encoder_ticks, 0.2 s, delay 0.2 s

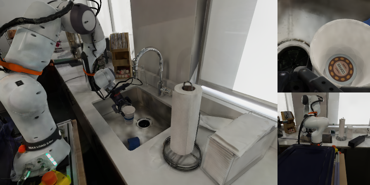R joints 25 38 14 -126 -68 122 -20, 429 182 -27, 30 -63 -71, -90 -44 1, 83. Camera 195 -562 550, 35 80 -48, 90 -43 -8
2338,2476,2203,620,1270,3438,1819,83

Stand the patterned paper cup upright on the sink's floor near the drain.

2374,2589,2174,701,1251,3412,1878,82
